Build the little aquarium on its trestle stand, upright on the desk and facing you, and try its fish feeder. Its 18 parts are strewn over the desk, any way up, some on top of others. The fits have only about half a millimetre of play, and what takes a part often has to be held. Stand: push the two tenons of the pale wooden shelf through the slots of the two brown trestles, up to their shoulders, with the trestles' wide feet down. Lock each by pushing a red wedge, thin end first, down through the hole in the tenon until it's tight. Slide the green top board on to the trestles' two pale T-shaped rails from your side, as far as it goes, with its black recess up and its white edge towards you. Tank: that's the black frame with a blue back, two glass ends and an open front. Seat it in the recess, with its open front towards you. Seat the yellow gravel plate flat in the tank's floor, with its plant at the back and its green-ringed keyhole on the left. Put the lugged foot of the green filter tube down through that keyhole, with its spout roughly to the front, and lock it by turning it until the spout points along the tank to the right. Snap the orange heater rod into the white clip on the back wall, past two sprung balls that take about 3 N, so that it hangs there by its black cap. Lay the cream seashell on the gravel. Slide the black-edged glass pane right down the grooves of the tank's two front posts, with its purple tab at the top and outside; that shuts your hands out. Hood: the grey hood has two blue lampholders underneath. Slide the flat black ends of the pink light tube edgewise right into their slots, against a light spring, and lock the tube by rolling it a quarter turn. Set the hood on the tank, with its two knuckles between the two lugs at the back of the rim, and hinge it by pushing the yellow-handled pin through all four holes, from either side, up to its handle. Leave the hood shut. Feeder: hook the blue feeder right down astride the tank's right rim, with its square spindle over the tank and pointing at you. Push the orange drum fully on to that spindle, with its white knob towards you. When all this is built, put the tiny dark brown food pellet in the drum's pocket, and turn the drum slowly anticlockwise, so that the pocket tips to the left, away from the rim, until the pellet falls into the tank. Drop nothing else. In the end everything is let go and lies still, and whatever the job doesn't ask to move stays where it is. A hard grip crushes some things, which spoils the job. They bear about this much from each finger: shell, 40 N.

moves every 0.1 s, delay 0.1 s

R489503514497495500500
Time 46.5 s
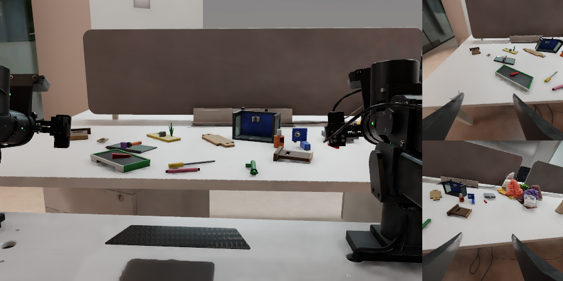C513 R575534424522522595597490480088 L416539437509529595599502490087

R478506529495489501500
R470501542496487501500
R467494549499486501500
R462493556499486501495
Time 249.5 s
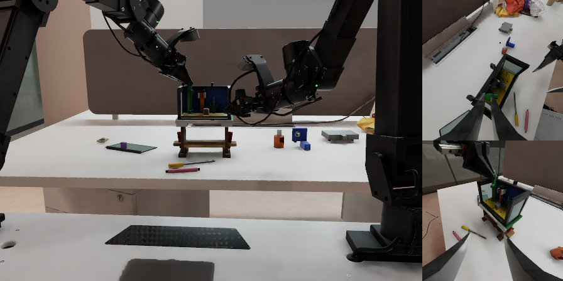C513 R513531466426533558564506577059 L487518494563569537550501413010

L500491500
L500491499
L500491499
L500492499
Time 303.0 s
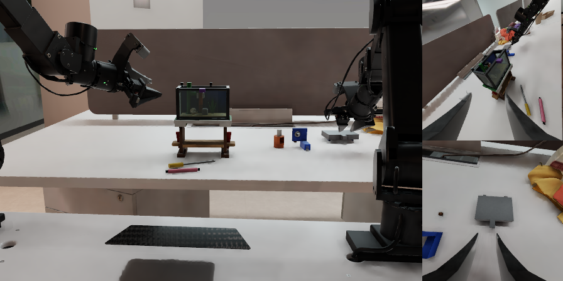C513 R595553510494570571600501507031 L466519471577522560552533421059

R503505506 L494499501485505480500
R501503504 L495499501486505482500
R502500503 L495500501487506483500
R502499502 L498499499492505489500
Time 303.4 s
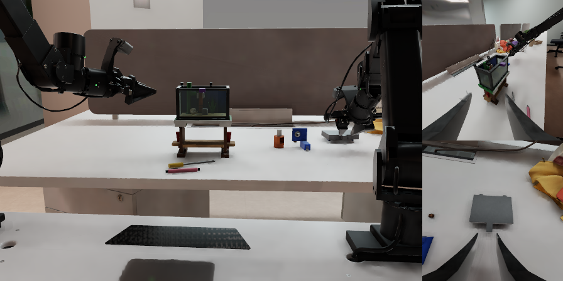C513 R595556512495571570600501506031 L463520473582515555554509416059

R502498501 L501497498497503495500
R502498501 L502497497
R502498501 L502498498
R502498501 L502498498
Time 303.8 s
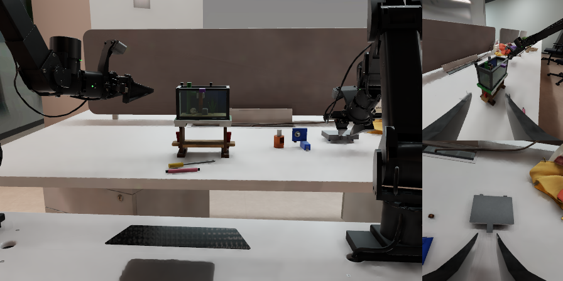C513 R595556512495571570600500506031 L462520473584513553553501416059

R502498501 L502498498
L502498498
hold
hold
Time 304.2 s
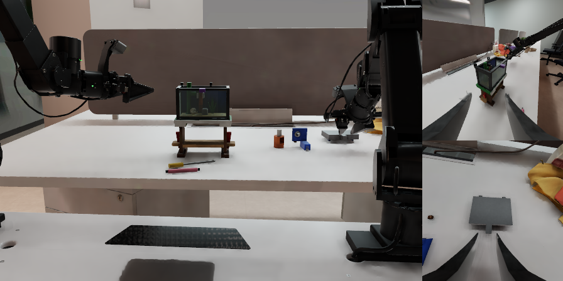C513 R596555512496570571600500506031 L462519473584512552553501415059

hold
R501503501
R501506504
R501507505
R500506506
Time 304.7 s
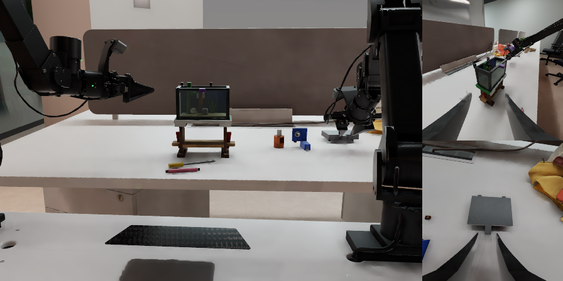C513 R596557513496571570600500506031 L462519473585512552552501415059

R500503505
R499503505
R498504506
R498503505
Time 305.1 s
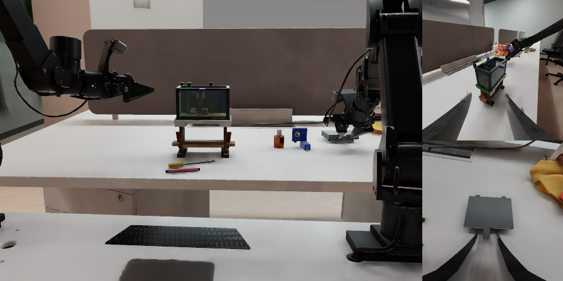C513 R596559515496571570600500506031 L462519473585512552552501415059

R498502503
R499500503
R499500502500499500469
R499500501500499500469
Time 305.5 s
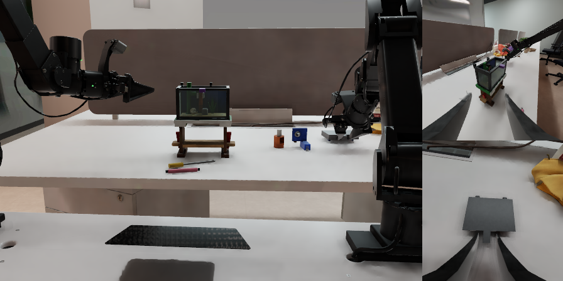C513 R596559516496571570600500506024 L462519473585512552552501415059

R499500500500499500483
R499500500500499500489
R499500500500499500489
R499500500500499500489
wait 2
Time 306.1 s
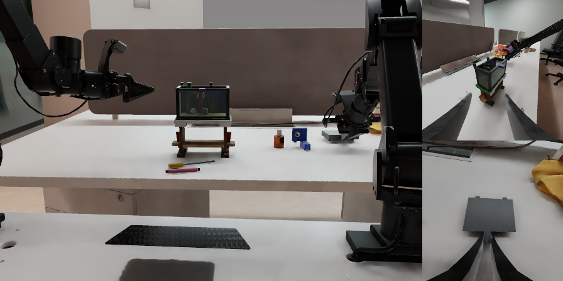C513 R596559516496571570600500506012 L462519473585512552552501415059

hold
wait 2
R499492500 L504495496495499504500
R499484500 L509491491490498507500
R499477500 L515492487482497515500
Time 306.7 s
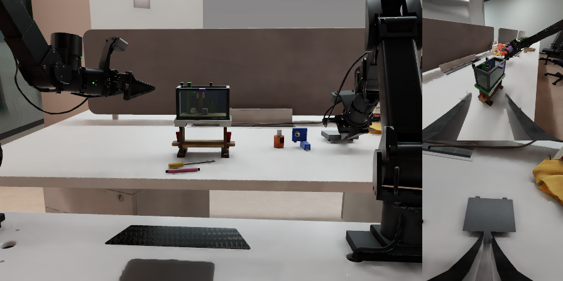C513 R596559516495572569600501507012 L465515471584516551552499415059

R499470501 L517500483476496522500
R500470502 L517508479473498532488
R500476501 L516514476472501538488
R499483500 L513520475475506542476
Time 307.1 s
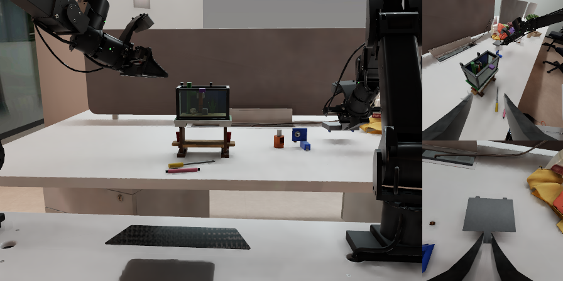C513 R596552516495572570600500507012 L473511466575549545554494416051

R500485501 L510523473477509544482
R500486502 L507528473481513545486
R500487501 L506531473483516545495
R500490501 L504547475486518541500
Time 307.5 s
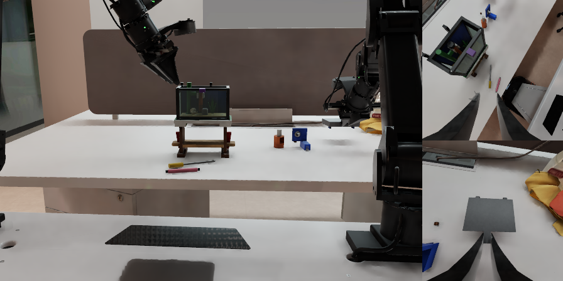C513 R596549516495572569600501507012 L482518458537591517542500409028

R500491501 L502560476488518538500
R500491501 L500565483492514527500
R500491501 L499562490496509517500
R500492501 L498551496499506509500
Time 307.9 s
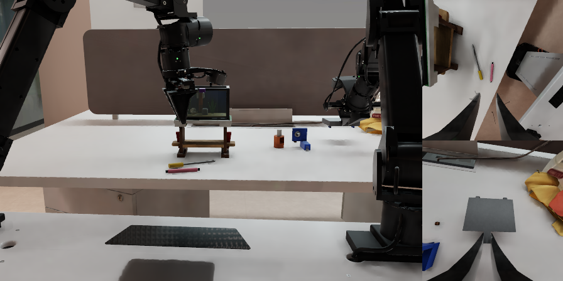C513 R596549516495572569600500507012 L485541451506600502524500403028

R500494501 L499545499500504506500
R500497501 L499534499500503504500
R500498501 L499526499499502504500
L497517499499501503500
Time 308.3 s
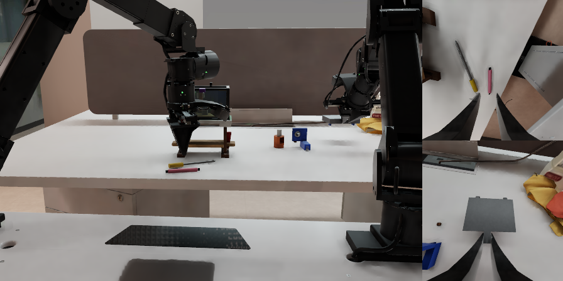C513 R596547516495571570600500507012 L485555451502600502522501402028

L496513499
L496509498
L495507498
L495505497499501503500
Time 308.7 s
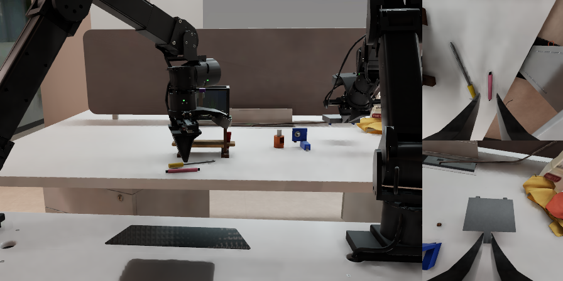C513 R596547516495571570600500507012 L486557451502600502522502402028

L495504498499501503500
L495503498499501503500
L495503498
L495503498
L495502497
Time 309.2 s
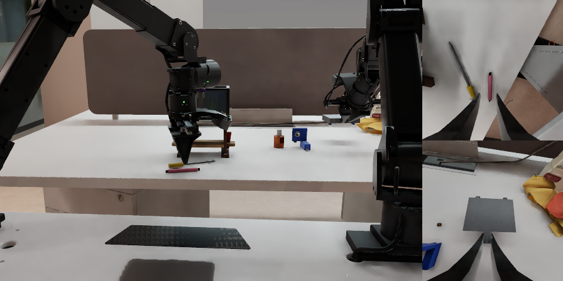C513 R596547516495571570600500507012 L485558451500600502521502402028

L497501498
L498501499
hold
hold
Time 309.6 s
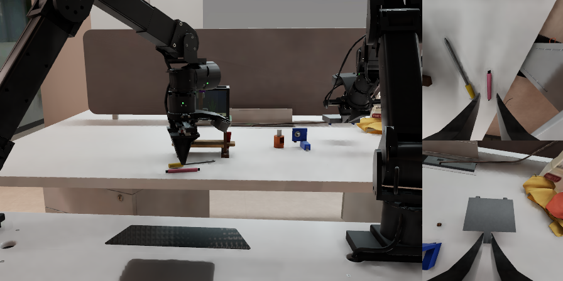C513 R596547516495571570600500507012 L484559451499600501521501402028

hold
L500503500
L500507500
L501509500
L501509501
L501507501
L501507501
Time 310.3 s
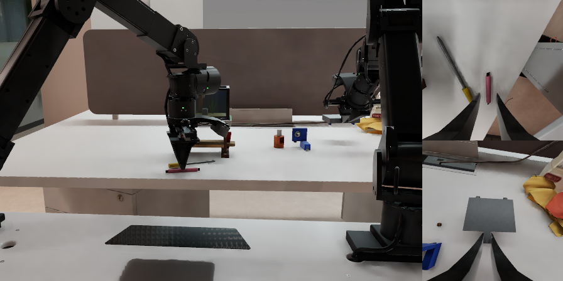C513 R596547516495571570600500507012 L484562450499600501521501402028

L501508501
L501507501
L501505501
L501503501
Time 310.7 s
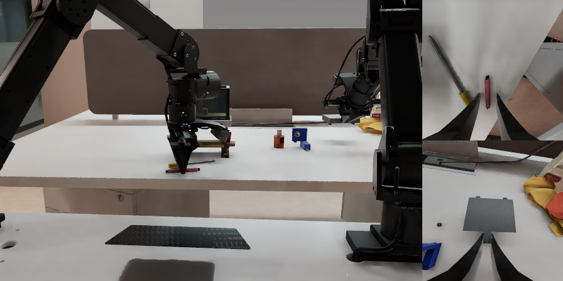C513 R596547516495571570600500507012 L484564450499600501521501402028

L501502501500500499472
L501501501500500499472
L501501501500500499486
L501501501500500499493
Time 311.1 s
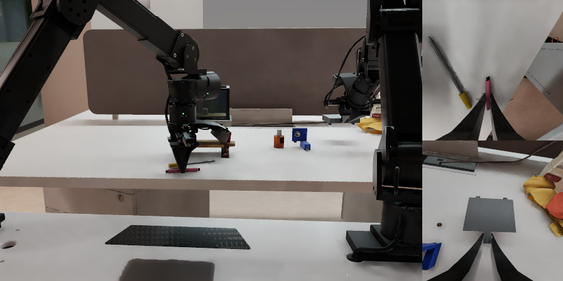C513 R596547516495571570600500507012 L484564451499600501521501402008

L501501500500500499493
L501501500500500499493
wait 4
R491493491501502507490 L500492500
R482486482501504513490 L499483500
R470475471501506523490 L500474499501499500493
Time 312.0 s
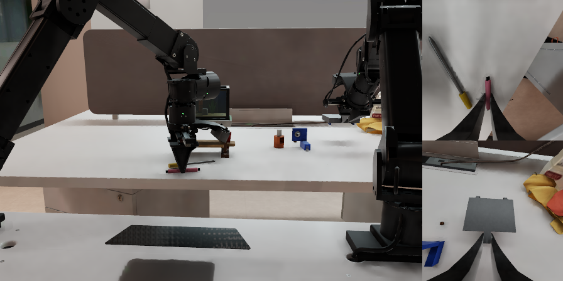C513 R593545512492571570600507504012 L485563451500600500521500402008

R464470465501508528490 L499466499502498501493
R457467459499509534490 L504453496508490498493
R454465456497509537490 L508443493513483496493
R452465453494508539490 L514431491517475490493
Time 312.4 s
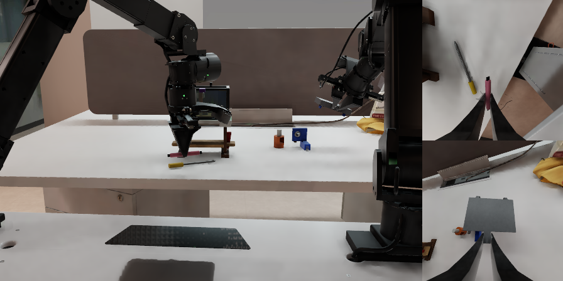C513 R580531497475564573590543494012 L487548450504600509529507405008

R452465453492508539490 L515429490518470487493
R452466452489506538490 L515427491518466482493
R452467451486505538490 L517427491517465478493
R452468450483503537490 L518426493514465473493
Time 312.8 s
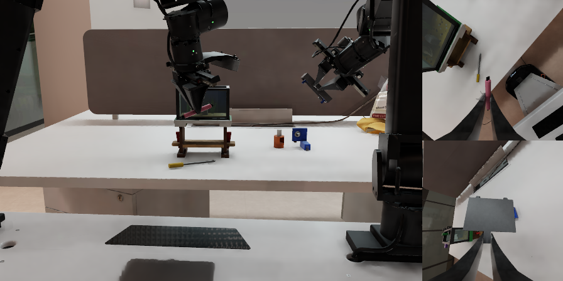C513 R563516480453553570561577482012 L495523445517593533563515424008

R452468449481501537490 L519427493512465469492
R453468449479499536490 L518434495509468469492
R453468449477497535490 L518439496507471470492
R454469451475495532490 L516450498504477474492
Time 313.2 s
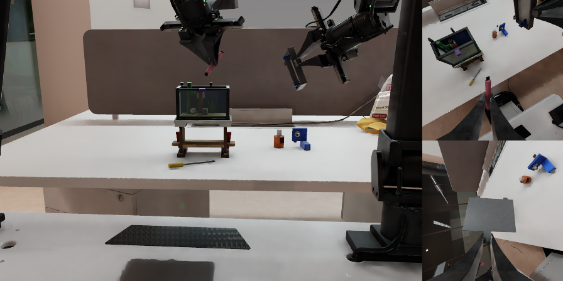C513 R546502461432542560524590464012 L503500442533578552588494453008

R456471452473494530490 L515458499503481477492
R461475458474492526490 L513473502503487485492
R466477462476492522490 L512484504502491491492
R475484472480493516490 L509494505502495496492
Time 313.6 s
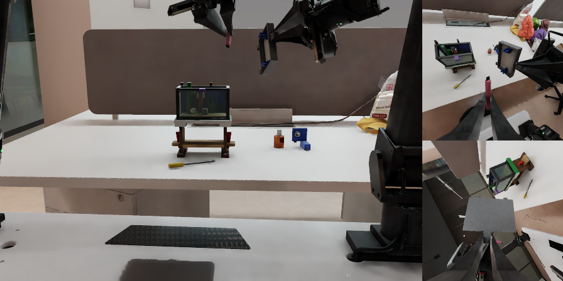C513 R530491446415531543500581441012 L510491441540570559591475467008

R482487479485494512490 L505495505502496498492
R486492485487495509490 L502494504502497499492
R487492485488495508490 L501494504502497499492
R492496491492496505490 L499494502502498500492
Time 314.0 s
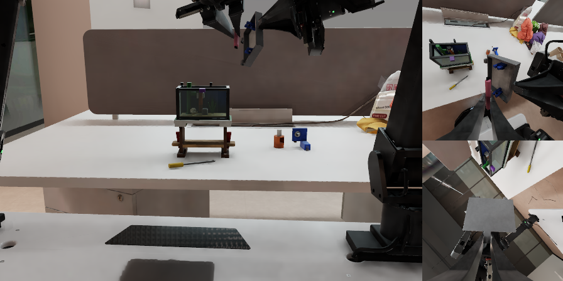C513 R525486439410526534495571430012 L512491442541570559591474468008

R496499496495498503490 L497494502502498500492
R499502499497499501490 L496494502502498500492
R499503500497499501490 L496494502502498500492
R499503500 L496494502502498500492
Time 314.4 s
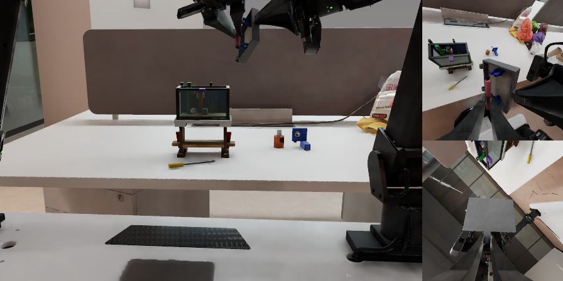C513 R524485438409526532494570429012 L512491442540569560591474468008

R499503500 L497495501
R499502500 L498497500
L498497500
L499497500
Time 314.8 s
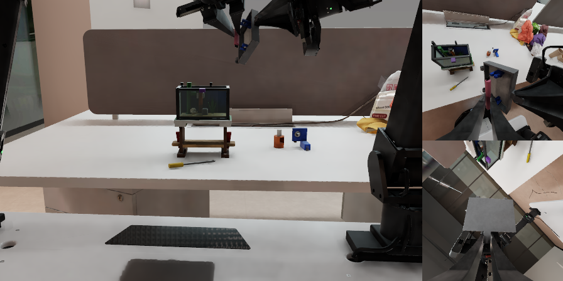C513 R524486438408526531494569427012 L512490442540569561592475469008

L499498500
hold
hold
hold
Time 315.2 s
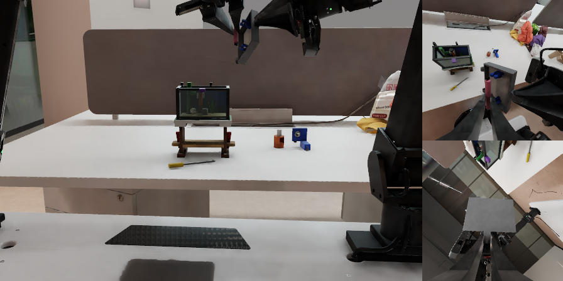C513 R523486438408526531494568427012 L512489442540568561592475469008

hold
L503502500500499500492
L506502500499498500492
L507503500
L506505501
L505504501
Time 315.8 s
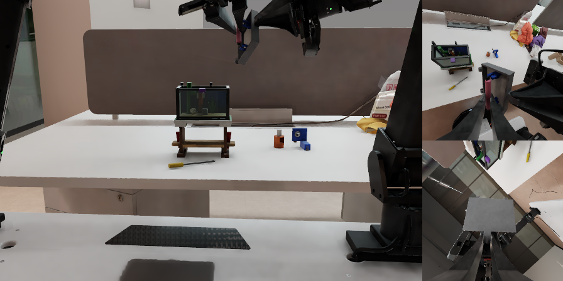C513 R523486438408526531494568427012 L513490442539569561592474471008

L505503501
L506503501
L508504502
L509504502
